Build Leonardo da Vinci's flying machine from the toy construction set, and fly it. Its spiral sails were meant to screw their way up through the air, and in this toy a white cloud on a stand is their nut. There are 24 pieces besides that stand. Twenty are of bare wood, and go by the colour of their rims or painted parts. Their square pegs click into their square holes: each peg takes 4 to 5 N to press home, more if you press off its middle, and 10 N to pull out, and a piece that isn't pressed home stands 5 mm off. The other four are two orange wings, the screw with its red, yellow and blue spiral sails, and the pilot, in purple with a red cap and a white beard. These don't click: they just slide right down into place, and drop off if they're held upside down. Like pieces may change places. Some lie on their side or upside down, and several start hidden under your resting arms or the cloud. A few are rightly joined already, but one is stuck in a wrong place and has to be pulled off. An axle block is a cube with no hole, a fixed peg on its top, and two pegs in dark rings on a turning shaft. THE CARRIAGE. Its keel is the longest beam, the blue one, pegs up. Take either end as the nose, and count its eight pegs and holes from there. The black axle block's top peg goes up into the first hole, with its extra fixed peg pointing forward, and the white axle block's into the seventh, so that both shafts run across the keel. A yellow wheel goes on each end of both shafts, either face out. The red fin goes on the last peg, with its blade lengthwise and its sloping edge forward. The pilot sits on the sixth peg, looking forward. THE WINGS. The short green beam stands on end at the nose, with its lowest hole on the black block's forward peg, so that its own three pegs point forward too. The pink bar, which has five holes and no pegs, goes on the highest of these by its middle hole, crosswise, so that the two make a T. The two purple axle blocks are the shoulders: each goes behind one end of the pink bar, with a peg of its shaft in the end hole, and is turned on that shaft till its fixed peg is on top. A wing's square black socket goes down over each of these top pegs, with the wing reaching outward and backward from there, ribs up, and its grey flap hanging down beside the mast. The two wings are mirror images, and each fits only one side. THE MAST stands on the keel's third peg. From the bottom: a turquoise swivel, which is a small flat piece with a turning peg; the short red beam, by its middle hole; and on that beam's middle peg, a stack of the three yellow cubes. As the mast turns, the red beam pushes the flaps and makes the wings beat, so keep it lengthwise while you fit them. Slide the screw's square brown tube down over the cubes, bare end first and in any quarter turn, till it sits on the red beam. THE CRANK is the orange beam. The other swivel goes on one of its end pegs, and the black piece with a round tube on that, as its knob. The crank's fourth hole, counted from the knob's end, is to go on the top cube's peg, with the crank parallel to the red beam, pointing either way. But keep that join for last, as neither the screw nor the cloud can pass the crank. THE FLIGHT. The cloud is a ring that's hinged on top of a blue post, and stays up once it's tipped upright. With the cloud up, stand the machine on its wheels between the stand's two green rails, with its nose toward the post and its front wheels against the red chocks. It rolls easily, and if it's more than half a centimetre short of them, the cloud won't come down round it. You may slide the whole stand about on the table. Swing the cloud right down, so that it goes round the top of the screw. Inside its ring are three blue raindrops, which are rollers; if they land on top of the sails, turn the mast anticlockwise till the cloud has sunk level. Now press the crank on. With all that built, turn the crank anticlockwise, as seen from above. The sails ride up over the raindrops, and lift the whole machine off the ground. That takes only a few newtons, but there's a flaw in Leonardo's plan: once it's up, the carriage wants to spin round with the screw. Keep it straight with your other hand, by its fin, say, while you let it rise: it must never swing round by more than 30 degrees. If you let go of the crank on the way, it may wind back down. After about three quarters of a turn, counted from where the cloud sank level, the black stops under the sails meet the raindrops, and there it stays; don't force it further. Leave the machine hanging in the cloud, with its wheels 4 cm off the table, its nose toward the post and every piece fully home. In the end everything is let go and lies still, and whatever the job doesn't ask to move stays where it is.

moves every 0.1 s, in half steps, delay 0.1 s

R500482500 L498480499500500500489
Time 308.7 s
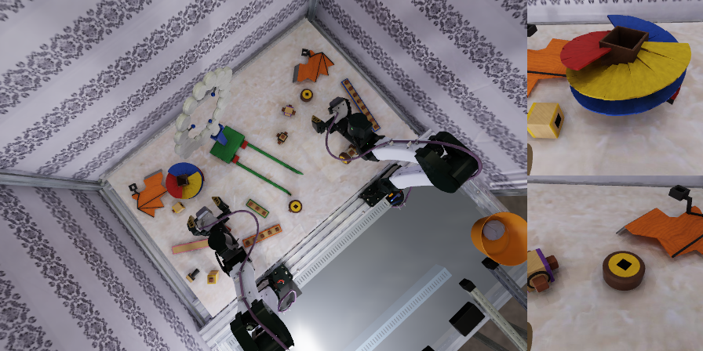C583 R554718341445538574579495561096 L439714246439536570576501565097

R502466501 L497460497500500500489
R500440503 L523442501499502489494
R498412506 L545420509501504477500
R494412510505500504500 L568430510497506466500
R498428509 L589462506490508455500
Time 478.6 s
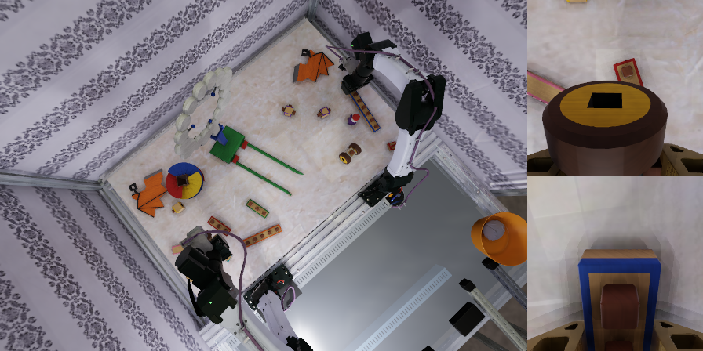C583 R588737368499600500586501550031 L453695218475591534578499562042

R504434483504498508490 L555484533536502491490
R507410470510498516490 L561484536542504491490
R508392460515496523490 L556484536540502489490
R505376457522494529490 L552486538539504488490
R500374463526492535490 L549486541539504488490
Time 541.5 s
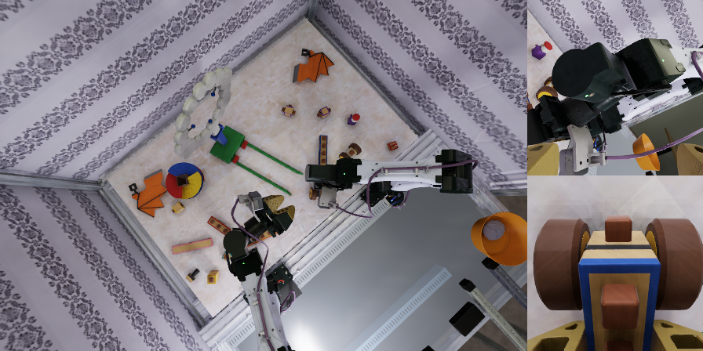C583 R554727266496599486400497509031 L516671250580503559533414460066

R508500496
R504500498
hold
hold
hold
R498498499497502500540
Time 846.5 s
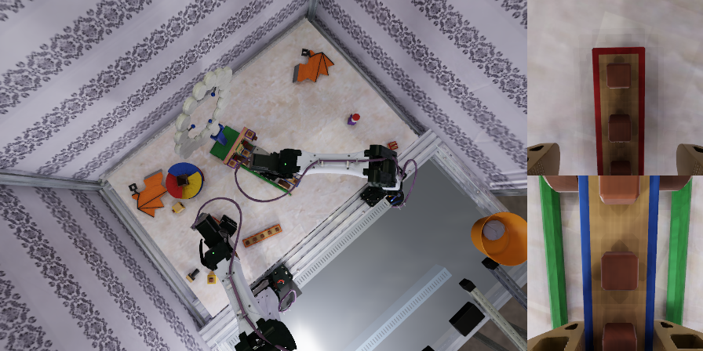C583 R501727284476596513550500586031 L455727225479597515557499582065

R504508498 L492546506
R504508498 L494540508
R504508498 L495534506
R504508498 L496536505
R504508498 L496538502
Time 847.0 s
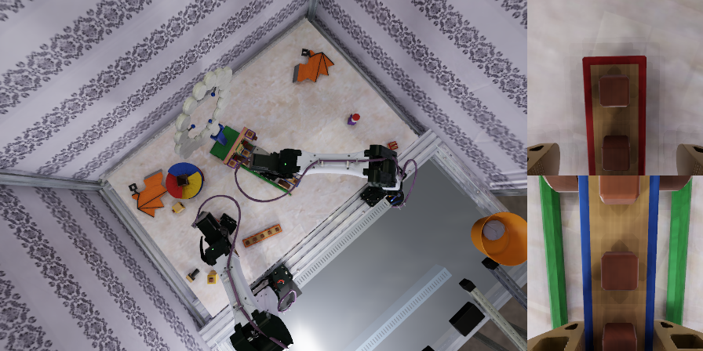C583 R501727284476596513550500586031 L454731226479597516557499582065

R504508498 L497542500
R504508498 L497536500
R504508498 L497530500
R504508498 L497526500
R504508498 L498526499
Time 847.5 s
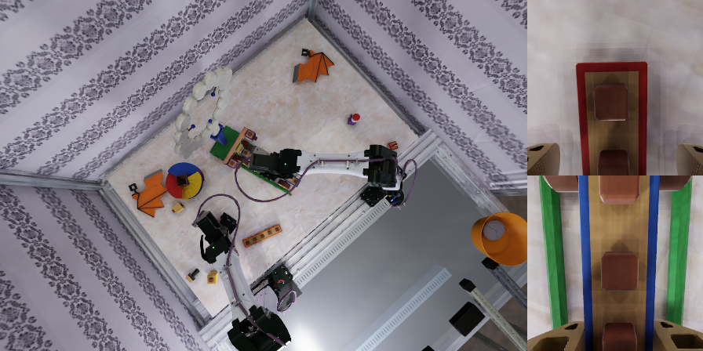C583 R501727284476596513550500586031 L453733226479597516557499582065

R504508498 L500526497
R504508498 L501526496
R504508498 L501526496
R504508498 L501520496
R504508498 L498514499
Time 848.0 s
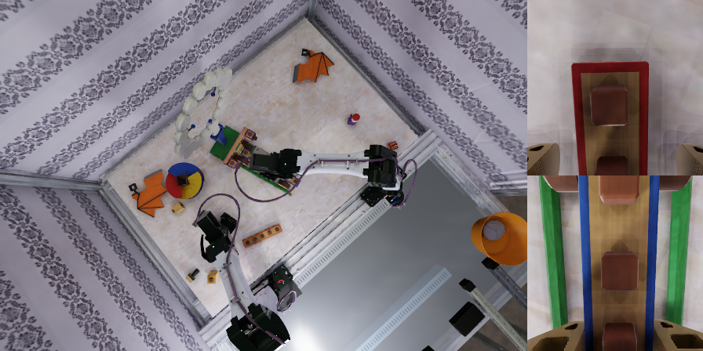C583 R501727284476596513550500586031 L454735226480597515557499582065

R504508498 L497514497
R504508498 L497514497
R504508498 L497514497
R504508498 L498514496
R504508498 L498514496
R504508498 L498512496
R504508498 L500510497
R504508498 L498510496
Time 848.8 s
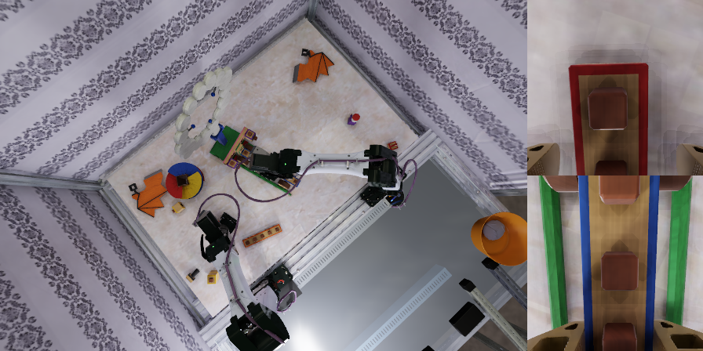C583 R501727284476596513550500586031 L453735227480597516557498582065

R504508498 L498510496
R504508498 L498510496
R504508498 L498510496
R504508498 L498510496
R504508498 L500510497
R504508498 L501506498
R504508498
R504508498
R504508498
R504508498500500497525 L500500500500500500460
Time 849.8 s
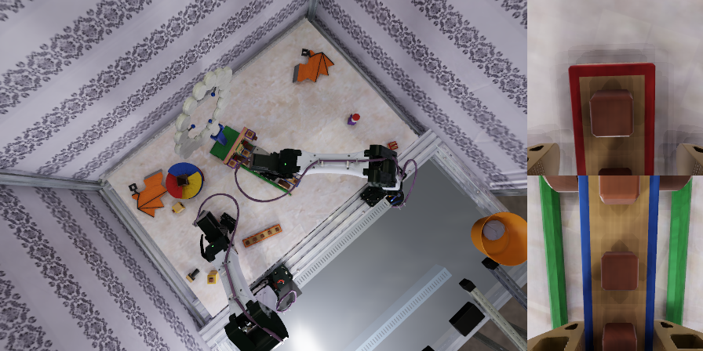C583 R501727284476596513550500586031 L453736226481597515558499582065

R504508498500500497525 L500500500500500500460
R504508498500500497522 L500500500500500500460
R504496498 L500500500500500500469
R501488498 L500500500500500500470
R501488498 L500500500500500500470
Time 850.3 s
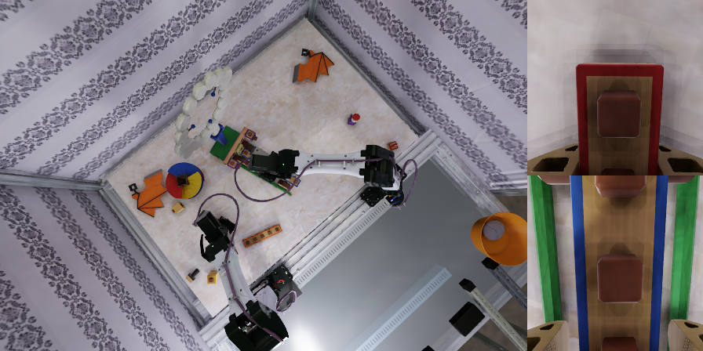C583 R501730284478597513550499587055 L453736226481597515558499582031

R505466494 L501482498
R507442488499498504500 L501464498
R532420493497504503500 L518438523502500501490
R557396498497508503500 L531410547505502504490
R581390503497514503500 L540402567508502506490
R600402508496518502500 L545408571508498506490
R613430511493522496500 L545424559505494504490
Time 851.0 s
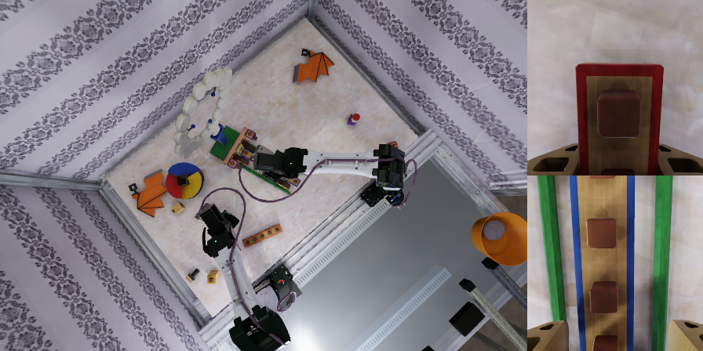C583 R507721284478597513552500586055 L458728234482597519562497578031

R587458508494518495500 L530446530500490503490
R586468507494520495500 L527454530499488504490
R588466504493520496500 L529456537498488506490
R603460508491524498500 L539452556499490507490
R577454507494520500500 L526460543502492507490
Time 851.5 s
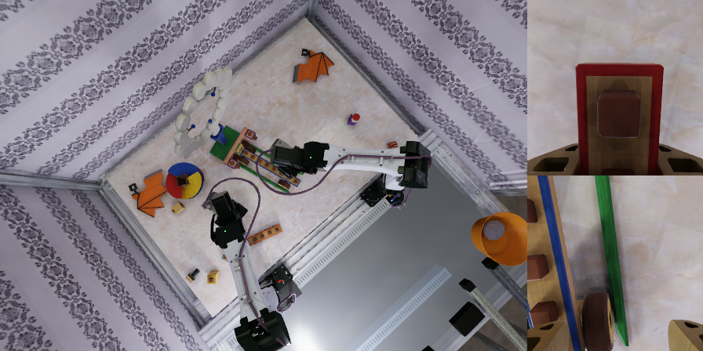C583 R522718287483598512561500580055 L466720244483596521563494578031

R580458507494522500500 L523466541500488506490
R588468504494522498500 L526466543500488506490
R607474506493526496500 L534460560502488507490
R584470505496522499500 L528466547504490508490
R584468503496524499500 L526468543502486507490
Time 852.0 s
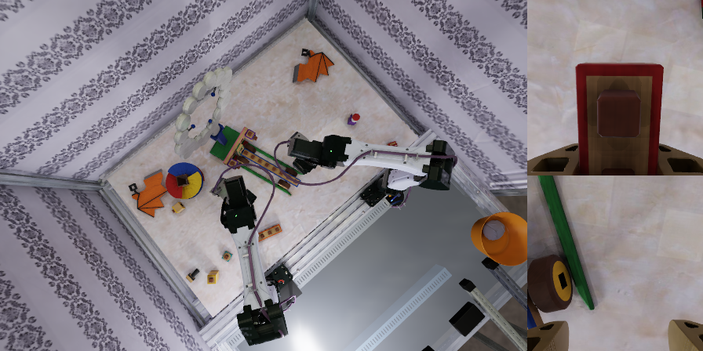C583 R536714290486598512570502571055 L474715256483595524563492577031

R590474502494526498500 L527470546502484507490
R610478506491530495500 L535466564504484508490
R590478502493524496500 L530470546504488508490
R587478500493526496500 L528474544504486508490
R589484496493528496500 L528476547505482507490
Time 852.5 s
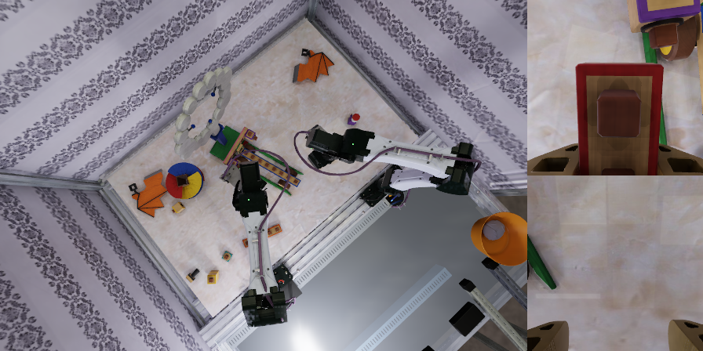C583 R550712293487599512580503560055 L482712267482595527561490578031

R605486499492534494500 L535476564505482507490
R614484501492540494500 L546482570508482506490
R612484500491542495500 L547486568508480506490
R595490496491536495500 L531490550505480507490
R595492493491538495500 L523496541505480507490
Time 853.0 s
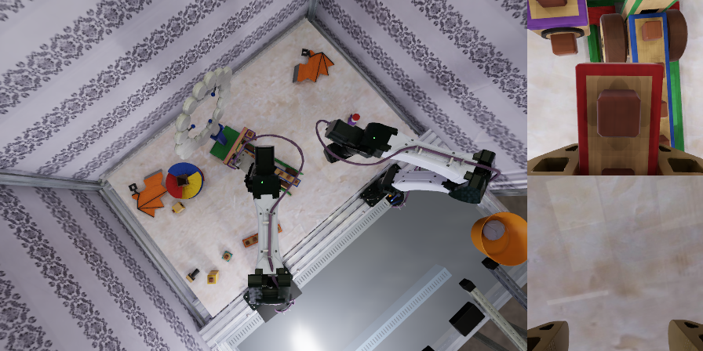C583 R567711297491599511592504539055 L492712282481593530557486581031

R599494491491542495500 L517500533504482508490
R607494493491548495500 L511506525504484508490
R606494492491550495500 L509510518504486508490
R596496489490550494500 L501508511504488508490
R591500485488550495500 L497504510505490507490
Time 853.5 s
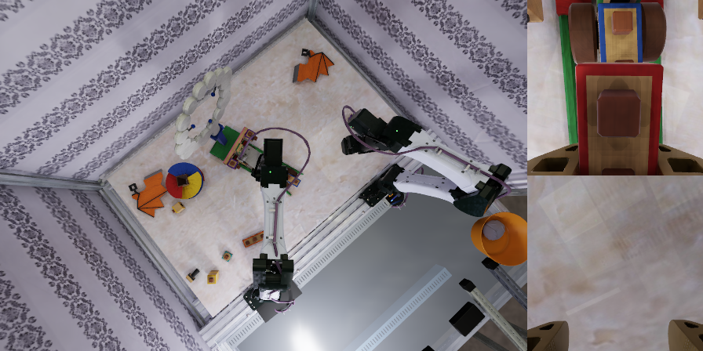C583 R581711301495599511599504513055 L494715286480594529553486584031

R585500483488550495500 L497502510505492507490
R584500481490550497500 L496500507504492508490
R576500481491550498500 L496502505504492508490
R572502480490550499500 L496502505501494508490
R568502478490550499500 L497502503501494508490
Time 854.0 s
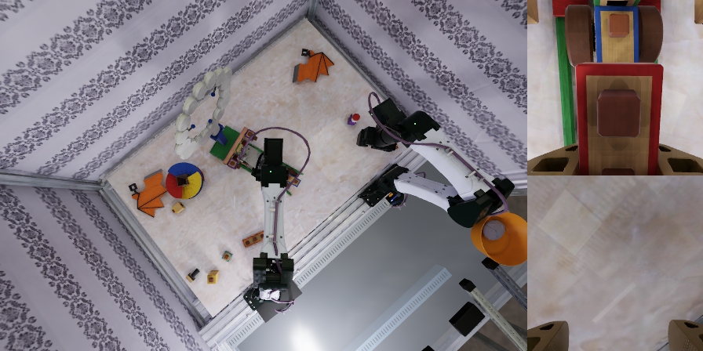C583 R595712304499600509598503479055 L494715287479593530552484584031

R563502477490550499500 L497502503501494508490
R562502476490550499500 L497500503501494508490
R559504476490550499500 L497498503501494508490
R557504475492550501500 L497498503501494508490
R553506474492550501500 L497498503502494507490
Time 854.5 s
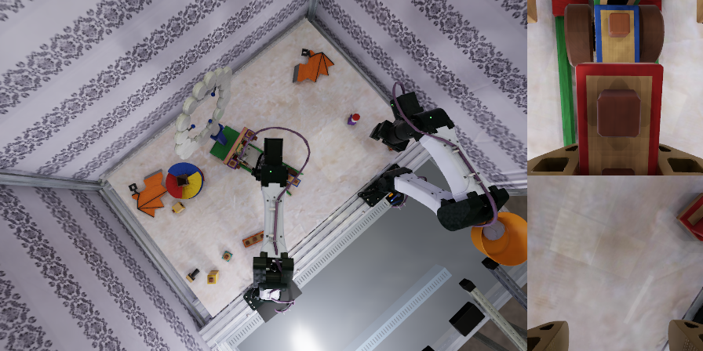C583 R608713306501600506583502445055 L494716287479593530552485584031

R552506476490550502500 L497496503504494508490
R549506479492550504500 L497496503504494508490
R548510480492550504500 L497498503502494507490
R547514482492550504500 L496496502501494508490
R527510483495534503500 L496496502501494508490
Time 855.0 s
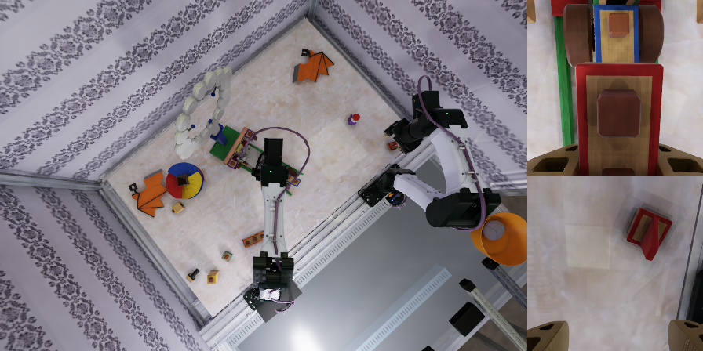C583 R620715306501600502560501420055 L494716287479593530552485584031

R523510488496530502500 L496496502501494508490
R521510491497528503500 L496496502501494508490
R523512491497530503500 L496496502501494508490
R519510490497524503500 L499496502502494507490
R512508489497518503500 L502496501502496504490
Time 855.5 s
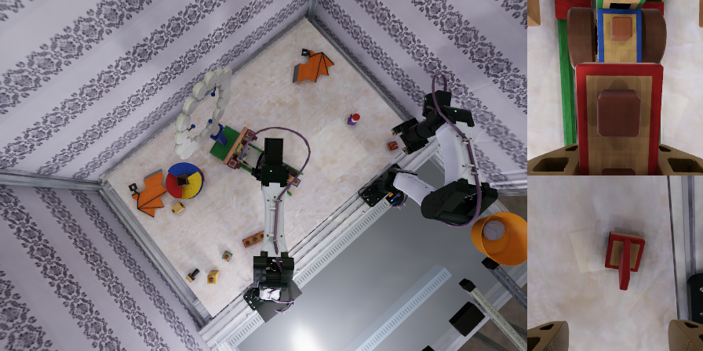C583 R625717307501600500545500411055 L494716287477593529551486585031

R509510489497516503500 L500494503
R507512488497516503500 L499494502
R507512488499516502500 L499496502
R506510490499516502500 L499496502
R505508488499514502500 L499496502
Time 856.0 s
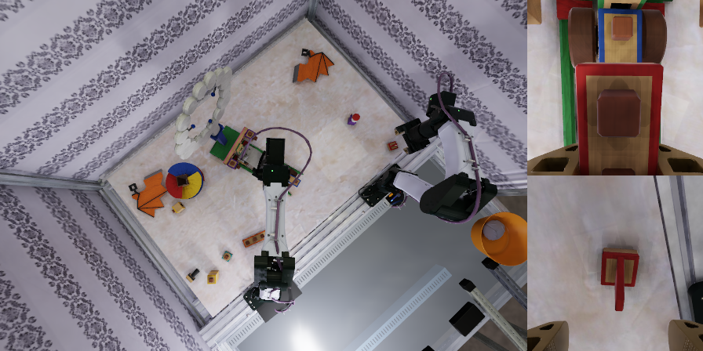C583 R628719307500600500538500407055 L494716287476592530550486585031

R500504487499510502500 L499496502
R496502486499506502500 L499496502
R494500485497506503500 L499496502
R494500485497506503500 L499496502
R493500484496506502500 L499496502
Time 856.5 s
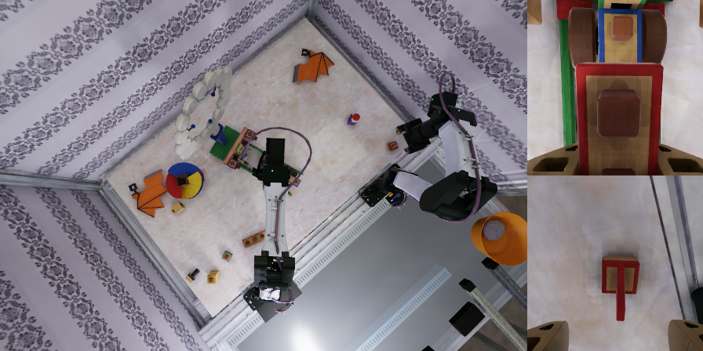C583 R629720308500600500536500407055 L494716287476592530550486585031

R493500484 L499496502
R493498484 L499496502
R493498484 L500496503
R493498484 L500496503
R494498485 L500496503
R494498485 L500496503
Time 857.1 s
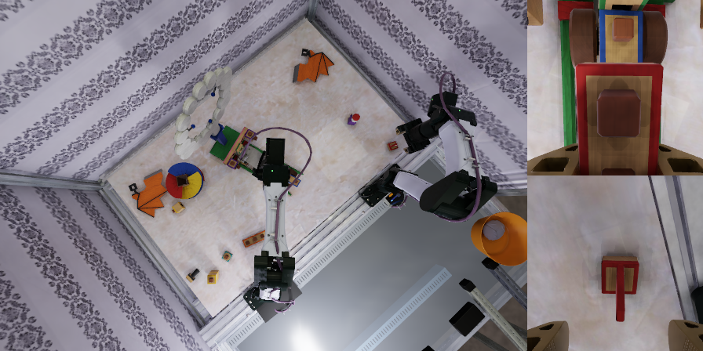C583 R629720308500600500535500406055 L494716287475592529550486585031

R494498485 L502496501
R494498485 L500496503
R494498485 L500496503
R494498485 L500496503
R494498485
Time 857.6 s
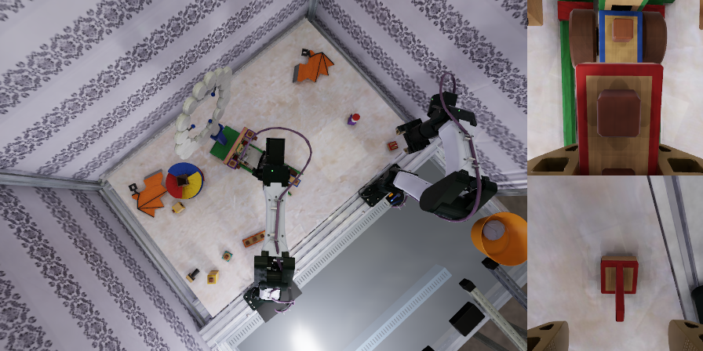C583 R629720307500600500534500406055 L494716287475592530550486585031

R495496488
R496498492
R497498495
R498500496
R498500496
R498500496
R498500496
R498498496
R498498496
R498498496 L496506499
R498498496 L493510499
R498498496 L493510499
L494514500
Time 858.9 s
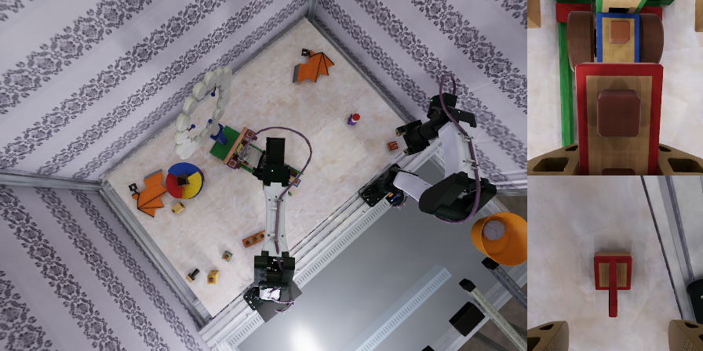C583 R629720306500600499533499406055 L494716287475592530550485585031

L495516503
L496516502
L496512502
L496508502
L496508502
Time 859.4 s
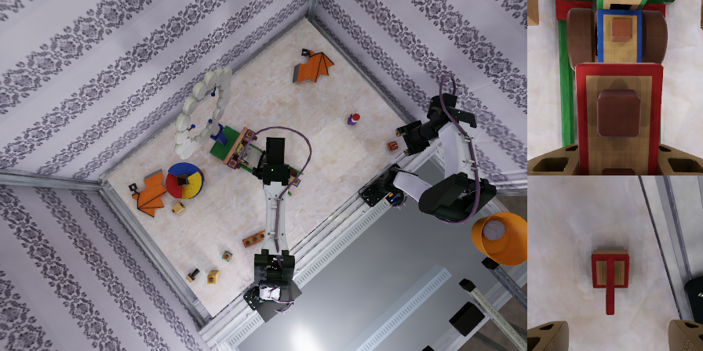C583 R628720306500600498533499406055 L494717287475592529550486586031

L496508502
L496508502
L496508502
L497508503
L496508502
L496508499
L497508497
L495508496
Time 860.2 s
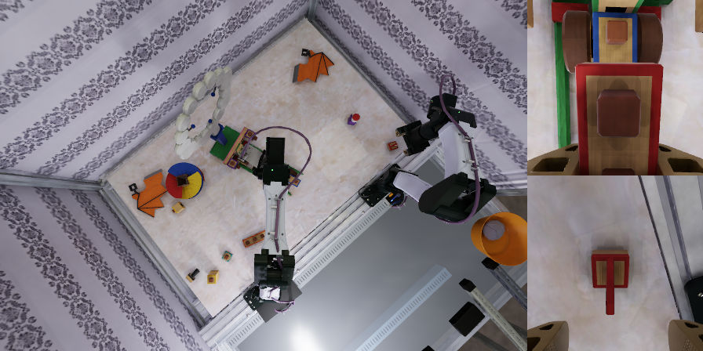C583 R628720306500600498533499406055 L494717288475592531550485585031

L495508496
L495508496
L495508496
L495508496
L495508496
L495506496
L497504497
L497502497
L496502499
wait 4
L498504499
L501508498
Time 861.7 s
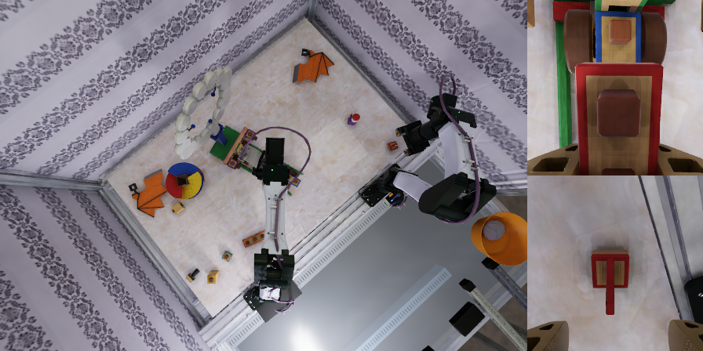C583 R628720306500600498533499406055 L493718288475592530550485586031

L503512497497500500490
L504512498
L504512498496500499490
L504512495
L504512495496500499490
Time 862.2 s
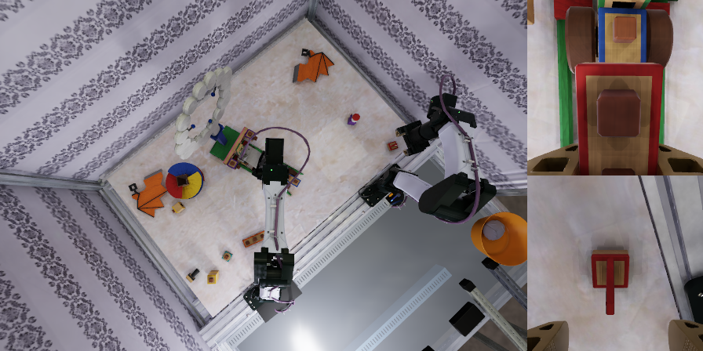C583 R628720306500600498533499406055 L493720287475593529550487586031

L504508495
L503508500
L502508504
L501508508
L498506514
L499506517500500500490
L496504517
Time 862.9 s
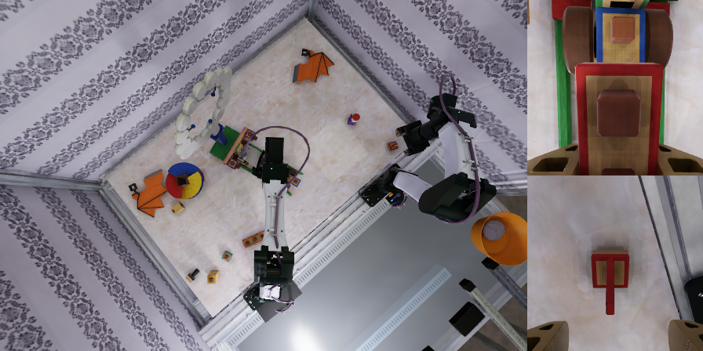C583 R628720306500600499533499406055 L493720288475592529550487586031

L496504515
L494498516
L494498516
L496498515
L496498515
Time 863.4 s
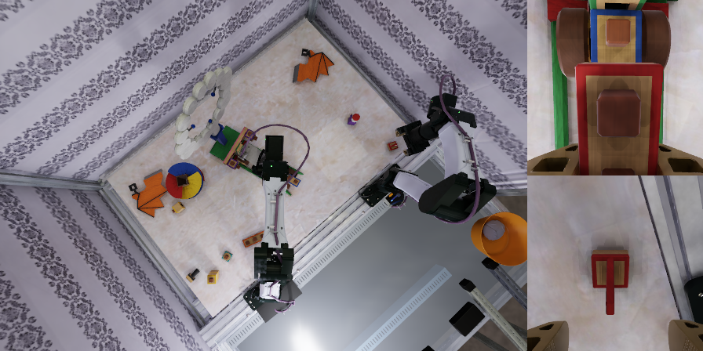C583 R628720306500600499533499406055 L493720289475593527550488586031

L496498515
L496498515
L496498515
L496498515
L496498515
L496498515
L496498515506500500490
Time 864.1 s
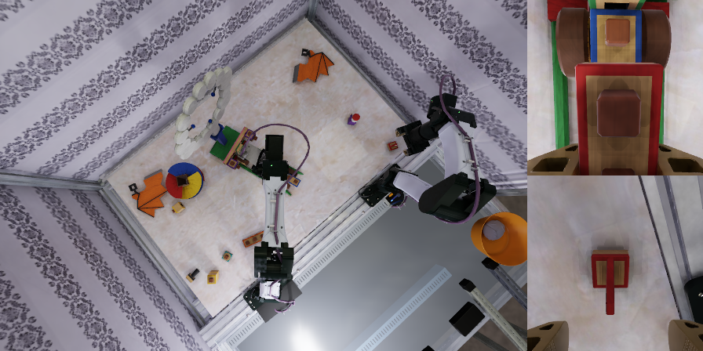C583 R628720306500600499533499406055 L493720289475593527550489586031

L495502512501500498490
L498508509497500497490
L498510509493500496490
L498512506491500495490
L499514504488500493490
L497516503488500493490
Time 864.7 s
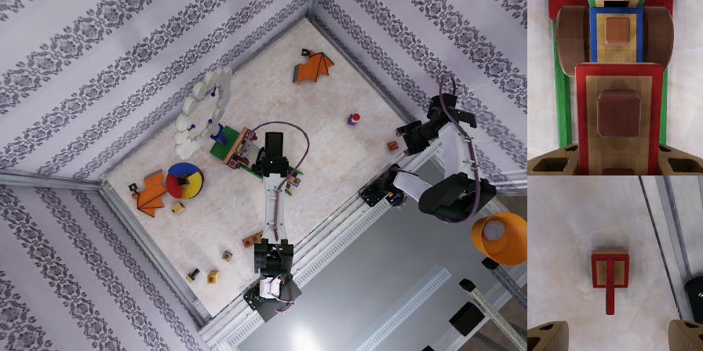C583 R628720306500600499533499406055 L493721289476595522550493586031

L499516502487500494490
L499514502487500494490
L499514502487500494490
L500512500488500495490
L500512497488500495490
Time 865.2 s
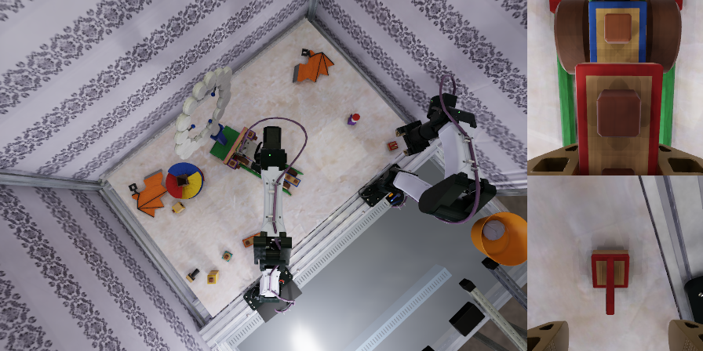C583 R628720306500600499533499406055 L493721289478597514550499587031

L500510497488500495490
L501510493491500495490
L501510490494500495490
L503520487494500495490
L504528483491500495490
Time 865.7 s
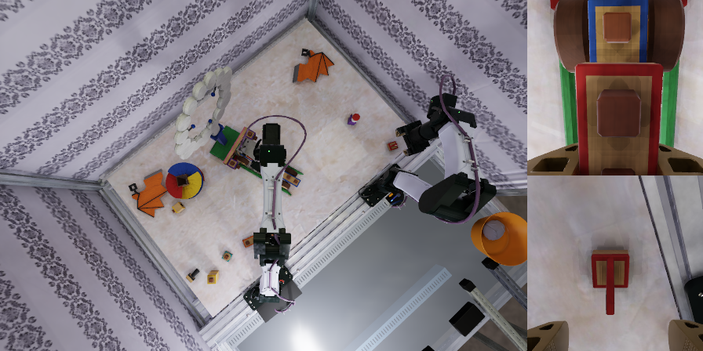C583 R628720306500600499533499406055 L493722289479597510550501586031

L506546474484500494490
L510562464478500492490
L510574457474500491490
L514586449469500490490
L514586449469500490490
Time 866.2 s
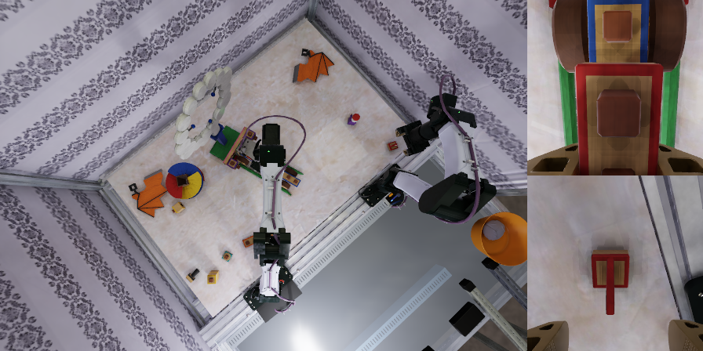C583 R628720306500600499533499406055 L493722289480597510550501586031

L511584449469500490490
L507558464480500493490
L503532481490500497490
L499514492496500499490
L497498500503500500490
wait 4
R500522506503500500500
R501542508
R501560508503502500500
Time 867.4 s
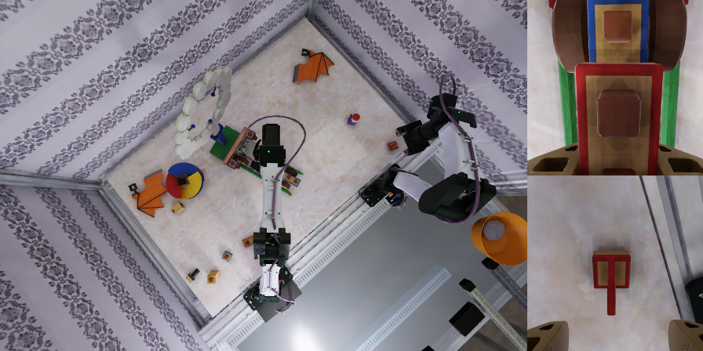C583 R629720306500600500533500406055 L493722289480597511550501586031

R499568504
R500564506
R500548506
R500542503
R500540500
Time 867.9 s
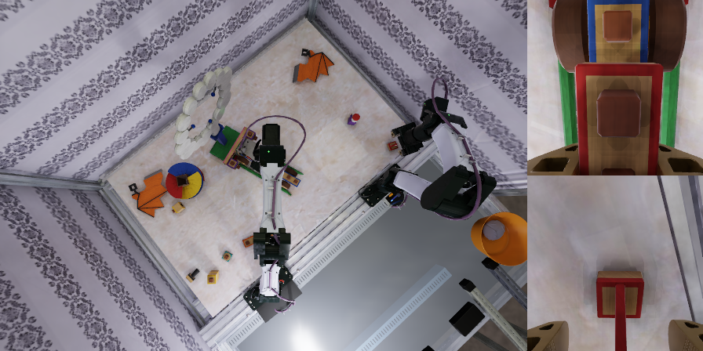C583 R629728308500600501533501406055 L493722289480597511550501586031

R498542496
R498542493497504500500
R496540492
R496538492497504500500
R499536492496504502500
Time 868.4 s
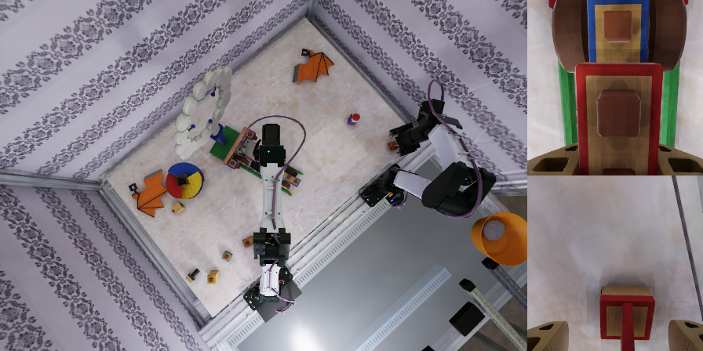C583 R629733308501600503534502406055 L493722289480597511550501586031

R499530492494506500500
R499526489494506500500
R497522487494506500500
R497522485493504502500
R497522485493504502500
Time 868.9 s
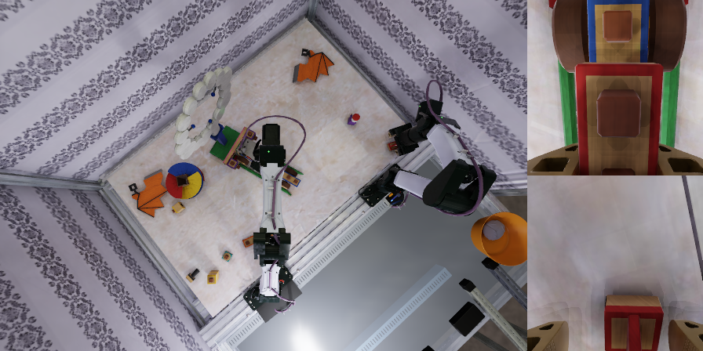C583 R629734309501600504533503406055 L493722289480597511550501586031

R497522485493504502500
R497520485493504502500
R497522482493504502500
R497520482493504502500
R497522482493504502500
R497520485493504502500
R497520485493504502500
R497520485493504502500
R497520485493504502500
R497520485493504502500
R499516486494504500500
R499510492
R500504497
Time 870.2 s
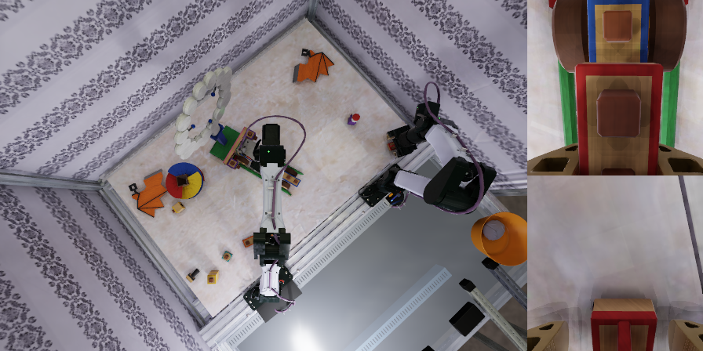C583 R628737307500600501532501405055 L493722289480597511550501586031

hold
hold
R500502497500500500460 L498500499501500498528
R500502497500500500460 L498500499501500498528
R501502498500500500464 L498500499501500498524
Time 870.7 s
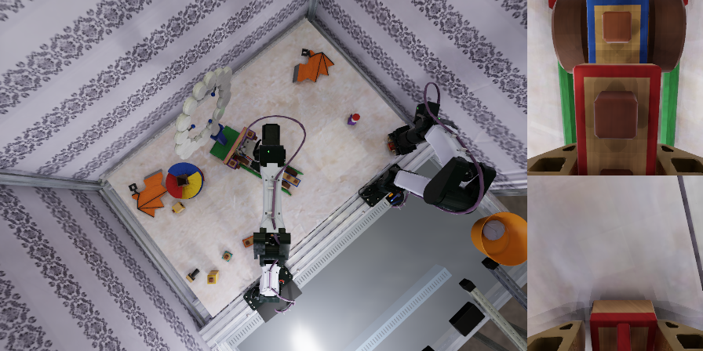C583 R628737307500600501531501405033 L493722290480597512550500587046

R501500498500500500470 L503500490
R501500498500500500470 L509500486
R501500498500500500470 L509500486
R501480498 L516480484
R504462498 L525462482
R486448491500486500490 L528434476497504497500
